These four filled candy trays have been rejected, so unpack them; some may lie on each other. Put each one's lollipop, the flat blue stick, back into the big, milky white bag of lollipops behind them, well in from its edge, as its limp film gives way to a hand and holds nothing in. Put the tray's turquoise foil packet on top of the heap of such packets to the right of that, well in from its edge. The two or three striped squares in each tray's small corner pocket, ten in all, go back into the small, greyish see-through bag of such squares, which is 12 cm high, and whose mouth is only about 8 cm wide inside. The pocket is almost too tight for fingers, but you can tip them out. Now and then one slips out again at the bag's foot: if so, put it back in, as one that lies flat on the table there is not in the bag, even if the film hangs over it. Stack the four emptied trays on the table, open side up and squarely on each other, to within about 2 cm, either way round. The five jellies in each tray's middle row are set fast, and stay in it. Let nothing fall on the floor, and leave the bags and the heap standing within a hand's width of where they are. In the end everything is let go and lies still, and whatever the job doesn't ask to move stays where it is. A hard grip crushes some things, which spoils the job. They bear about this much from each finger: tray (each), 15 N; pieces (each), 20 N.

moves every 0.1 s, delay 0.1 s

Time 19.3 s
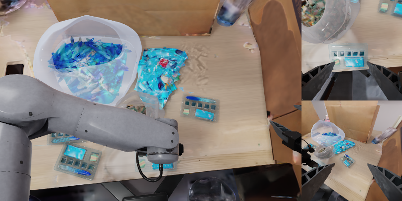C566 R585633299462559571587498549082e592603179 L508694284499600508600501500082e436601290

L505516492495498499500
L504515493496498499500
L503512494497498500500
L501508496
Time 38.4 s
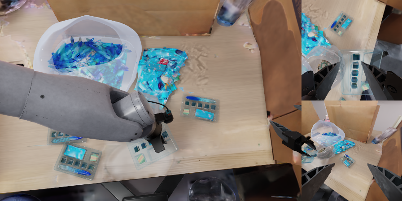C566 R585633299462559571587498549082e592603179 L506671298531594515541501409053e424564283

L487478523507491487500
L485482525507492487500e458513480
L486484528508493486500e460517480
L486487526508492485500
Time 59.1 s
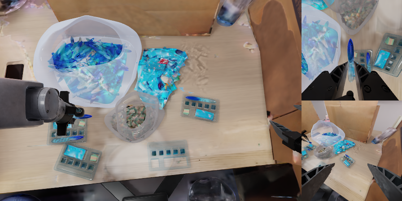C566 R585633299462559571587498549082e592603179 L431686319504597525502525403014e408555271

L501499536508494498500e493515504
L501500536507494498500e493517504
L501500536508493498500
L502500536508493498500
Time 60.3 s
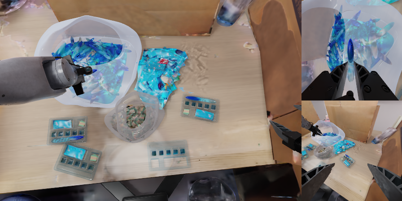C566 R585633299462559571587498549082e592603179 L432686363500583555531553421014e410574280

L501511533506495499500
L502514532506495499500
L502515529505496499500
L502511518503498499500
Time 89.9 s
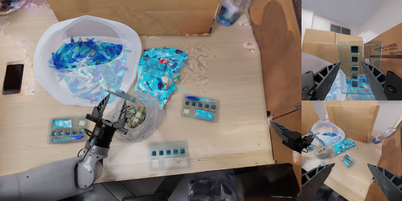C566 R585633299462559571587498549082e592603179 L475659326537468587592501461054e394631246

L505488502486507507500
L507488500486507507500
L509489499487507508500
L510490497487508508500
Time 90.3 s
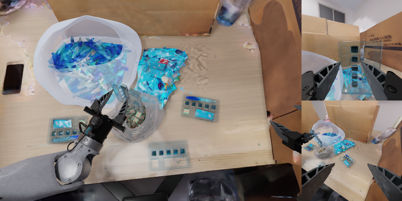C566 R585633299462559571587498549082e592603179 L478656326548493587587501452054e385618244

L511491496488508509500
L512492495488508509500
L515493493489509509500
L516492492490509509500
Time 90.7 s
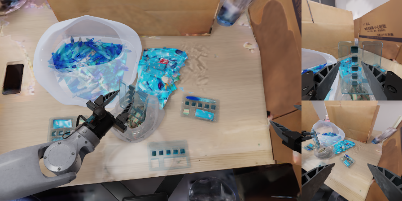C566 R585633299462559571587498549082e592603179 L483655324558518579581502441054e381609243

L516493492489509509500
L517493491490510510500
L517494491491510510500
L519495490490510510500e505497515
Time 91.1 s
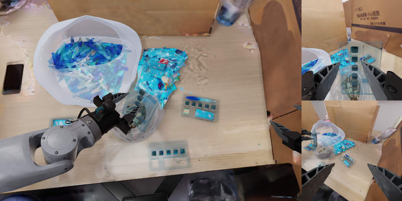C566 R585633299462559571587498549082e592603179 L489655319563541566571503430054e381604246

L521497490491510511500e508500520
L522498489492510510500
L523502487492511511500
L522504488492511512500
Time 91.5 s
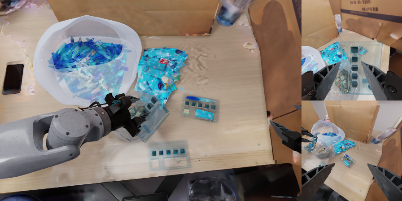C566 R585633299462559571587498549082e592603179 L497657313563560549560502420054e385603254

L524505487493511512500
L524507487494511513500
L525509486494511513500
L525509486495511513500
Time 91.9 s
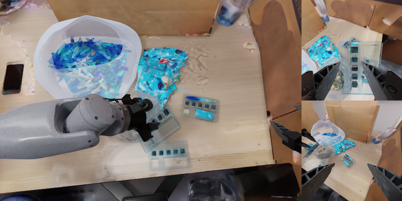C566 R585633299462559571587498549082e592603179 L506661307556577531546502411054e395601268

L525511485495511513500
L525513484494512513500e542479535
L522518486494511513500e545475532
L518522490496510515500
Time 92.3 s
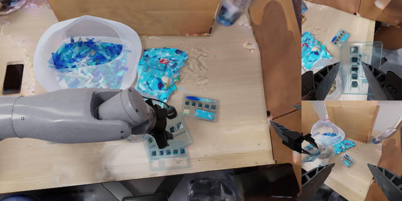C566 R585633299462559571587498549082e592603179 L515666299544589515531501405054e411598281

L515527489496509514500
L513529490497508512500e545490517
L508532493497506511500e541489513
L504533497499505511500
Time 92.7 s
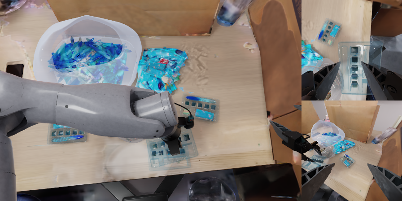C566 R585633299462559571587498549082e592603179 L521678295527596505519500402054e429593289

L502534498499504510500
L502532496498504509500e533499504
L501521498499502506500e526490503
L499516501500502505500
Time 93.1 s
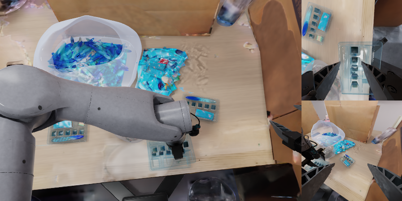C566 R585633299462559571587498549082e592603179 L522690293515599502513500401054e442593291

L499517500500502505500
L500517499499502505500e522494500
L501513498499501504500e523488500
L499507503501501503500
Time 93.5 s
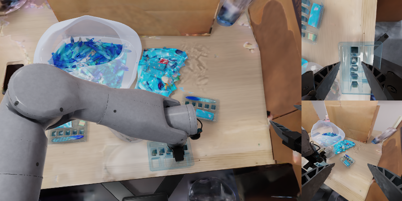C566 R585633299462559571587498549082e592603179 L522697293509600500511499401054e450592292

L499506502
L499507501500501502500e515489498
L500508499e520486498
L499506503501501503500
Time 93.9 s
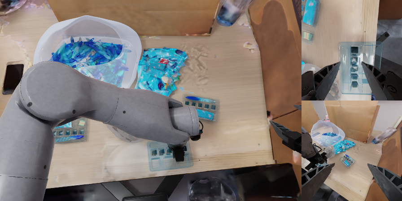C566 R585633299462559571587498549082e592603179 L522700292507600500510499401054e455589291

L498507502
L500506500500501502500
L500504499e509496498
Le507494499
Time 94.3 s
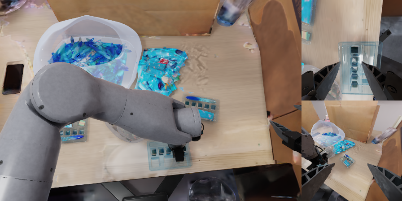C566 R585633299462559571587498549082e592603179 L522702293504600500509500400054e459588290

L498500502
hold
hold
hold
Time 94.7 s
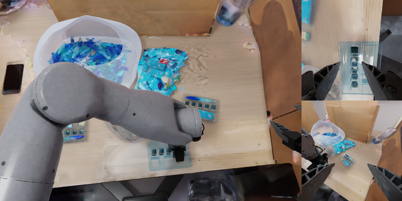C566 R585633299462559571587498549082e592603179 L522702293503600500509500400054e461587290

L500503500
L500505499
L500507499
L501507500
L500506500
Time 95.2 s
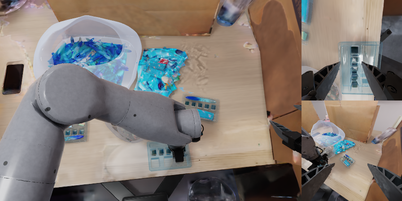C566 R585633299462559571587498549082e592603179 L522704293503600500509500400053e461588290

L500504499
L500503500e505498499
L501503500e505497499
L500500500
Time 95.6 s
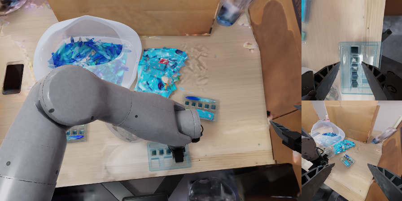C566 R585633299462559571587498549082e592603179 L522705293503600500509500400054e462588290

hold
hold
hold
L500501500500500500517
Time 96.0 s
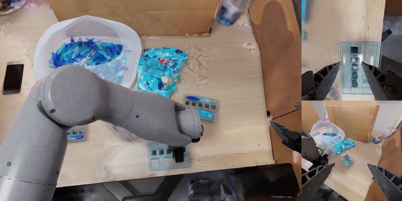C566 R585633299462559571587498549082e592603179 L522705293503600500509500400054e463588290

L500501500500500500517
L500501500500500500510
hold
hold
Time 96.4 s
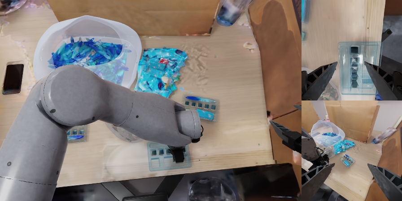C566 R585633299462559571587498549082e592603179 L522705293503600500509500400069e463588290

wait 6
L499493500
L499487500
L494479501
L488475501
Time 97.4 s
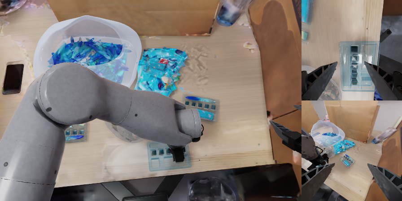C566 R585633299462559571587498549082e592603179 L521702293503600500509500400069e461585290

L483471503
L482469503
L481469502e486464494
L479471502e489462492
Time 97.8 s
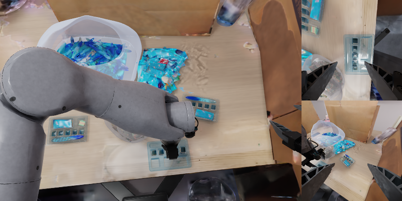C566 R585633299462559571587498549082e592603179 L515691293504600500509499400069e454575290

L474474504500500501495
L472476504500500501495
L469482504500500501492
L467486503499500500492e481475489
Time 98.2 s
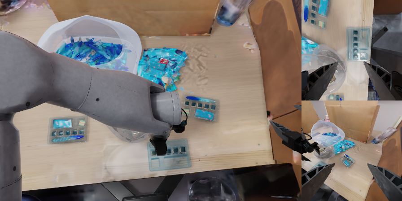C566 R585633299462559571587498549082e592603179 L505681294503600499508499400064e447563287

L465491502499500500492e482478489
L463494504501500501492
L464497502500499501492
L464499502499499501492
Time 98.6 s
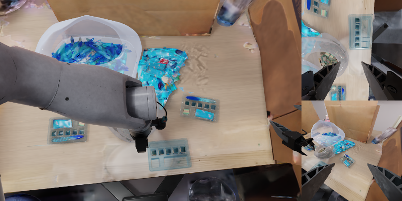C566 R585633299462559571587498549082e592603179 L491678296502600499508499400052e438556283

L464499502499500500492
L464499502499500500492
L465499502499499500492
L465499502499499500492
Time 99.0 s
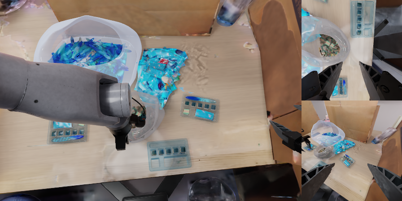C566 R585633299462559571587498549082e592603179 L476678297502600498507498400041e429553280

L464499501499499501492
L464499501499499501492
L465499502500500500492e474500488
L465499502500499500492e474501487
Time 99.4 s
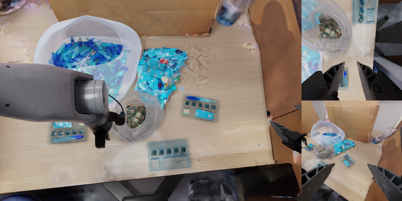C566 R585633299462559571587498549082e592603179 L461678299501600497507497400029e421551275

L466501500499498500495
L466502502
L466505502
L466507503499499500500
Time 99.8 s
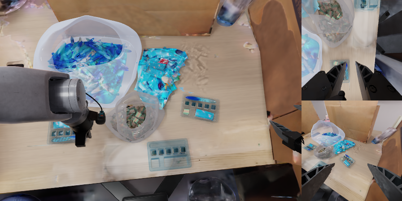C566 R585633299462559571587498549082e592603179 L447679300501600496507496400023e413552271

L467511502
L468514503e483512496
L471519501e484516499
L474522500
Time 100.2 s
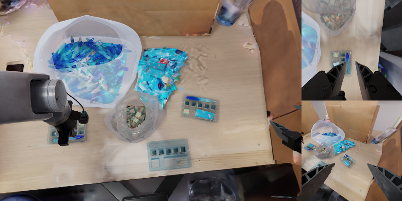C566 R585633299462559571587498549082e592603179 L434684301500600496507496400023e408555270

L476525500
L479526500499500500500
L487517499
L491514500
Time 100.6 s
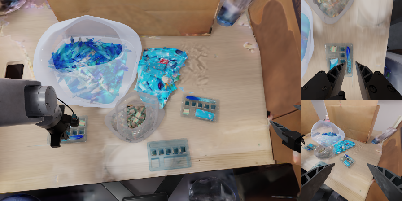C566 R585633299462559571587498549082e592603179 L425693302501600495507495400023e405561271

L492515501
L492515500
L494513500
L496508500
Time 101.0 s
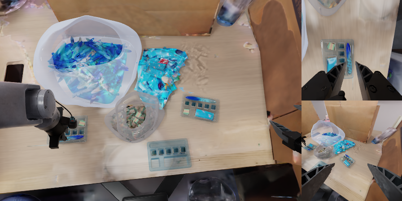C566 R585633299462559571587498549082e592603179 L422699302501600495507495400023e404565273

L497506499
L497506500
L497507500
L497506500
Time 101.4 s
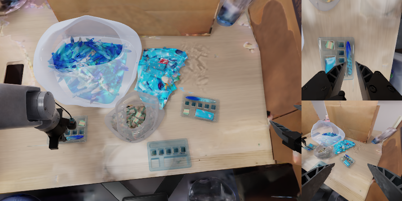C566 R585633299462559571587498549082e592603179 L420701302501600495507495400023e404567274

L497506500
L497506501
L498504500
hold
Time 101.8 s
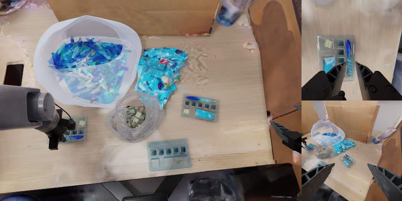C566 R585633299462559571587498549082e592603179 L419704302501600495507495400023e404569275

hold
hold
L500502501
L500505503
L500505503
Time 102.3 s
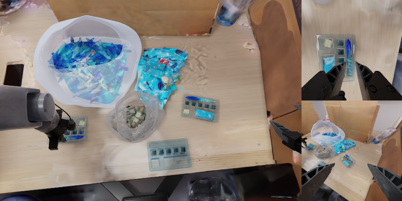C566 R585633299462559571587498549082e592603179 L419705302501600495507495400023e404570275

L501506503
L501506502
L501505502
L501503501
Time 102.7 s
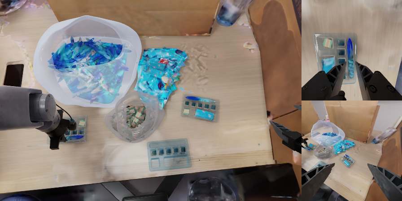C566 R585633299462559571587498549082e592603179 L419707303501600495507495400023e404572276

L501502501
L501502501
L501502501
L501502501
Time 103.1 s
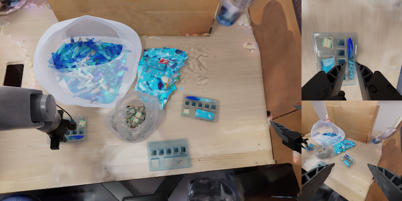C566 R585633299462559571587498549082e592603179 L418708303501600495507495400023e405573276

L501502501
L502502501
L500500500
hold
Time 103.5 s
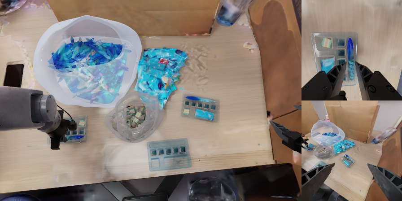C566 R585633299462559571587498549082e592603179 L418709303501600495507495400022e405574276

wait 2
L500499500500500500495
L500499500500500500495
L500500499500500500492
L501500500500500500492
L501500499500500500493
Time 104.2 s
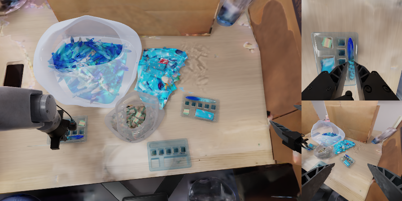C566 R585633299462559571587498549082e592603179 L418708303501600495507495400015e405573276

L500500500500500500494
L500500500500500500495
L500500500500500500495
L500500500500500500506
hold
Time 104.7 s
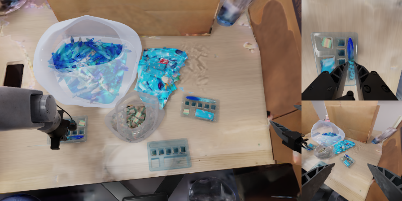C566 R585633299462559571587498549082e592603179 L418708303501600495507495400014e405573276

hold
hold
L500494500
L500488501
L501480507501499500500
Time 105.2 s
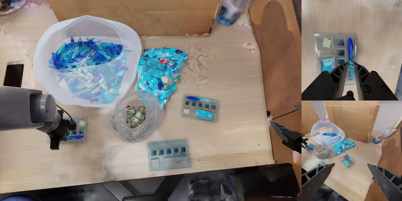C566 R585633299462559571587498549082e592603179 L418707303501600495507495400014e405572276

L502476512502499500500
L503473516503498500500
L503472518503498500500
L504472522504498500500
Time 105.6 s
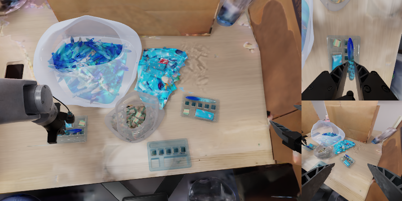C566 R585633299462559571587498549082e592603179 L419697308501600497509497400014e404566273

L504474524505497500500
L505479527506497499500e497494494
L506483530507497499500e497499497
L506489533507495500500
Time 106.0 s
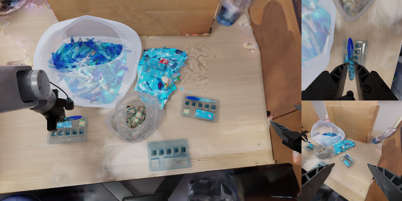C566 R585633299462559571587498549082e592603179 L421688317501600504513503401014e404562271

L506494535508495500500
L506498535508496500500
L506500533508495499500
L507500534508495499500e501513507
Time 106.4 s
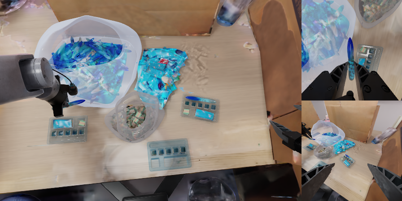C566 R585633299462559571587498549082e592603179 L424686331501599515521514403014e405564273

L506500533507495500500
L507500534508495499500
L507501533508495499500
L506501533507495500500
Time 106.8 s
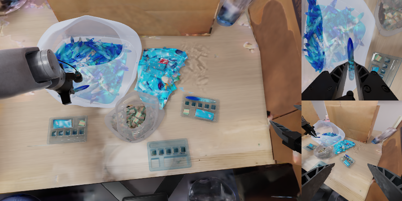C566 R585633299462559571587498549082e592603179 L426686345501596526528525407014e407568276

L506500533507495500500
L507501534508495500500e505517508
L506503533508495500500e505520508
L507507532507496499500
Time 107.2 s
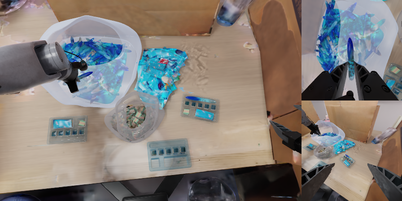C566 R585633299462559571587498549082e592603179 L429686359499593537535535413014e410574280

L507510531506496499500
L507514529506496499500
L506516526505497500500
L503512515503498500500
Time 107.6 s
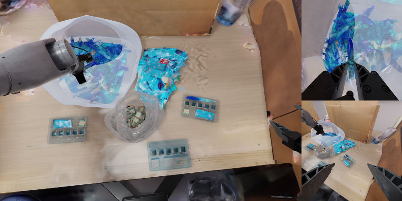C566 R585633299462559571587498549082e592603179 L431690371497589545541542419014e415583284

L503511512
L502512513502498500500
L504512511
L503510508502499500500
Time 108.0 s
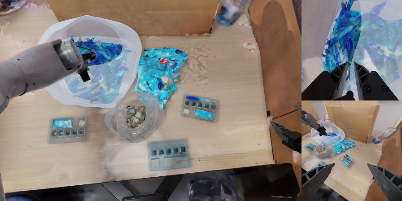C566 R585633299462559571587498549082e592603179 L432695376496588547543544421014e419589286

L502505506
L502505504
L502505505
L502506504
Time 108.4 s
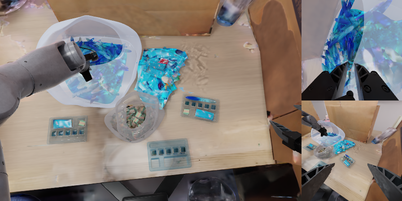C566 R585633299462559571587498549082e592603179 L433697379496587549543546422014e421593287

L501506504
L501506505501499500500
L501505504
L502502502501500500526
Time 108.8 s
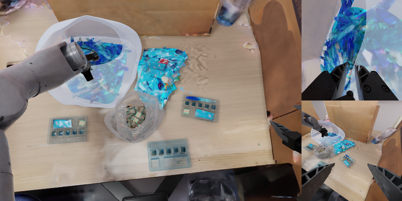C566 R585633299462559571587498549082e592603179 L433700380496587549544546423014e423596288

L501500501500500499526
L501500501500500499515
hold
hold
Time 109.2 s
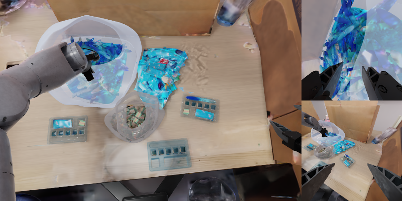C566 R585633299462559571587498549082e592603179 L433700381496587549544546423039e424597288

hold
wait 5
L499495496499499500500
L498490493499497499500
L496483489499495498500
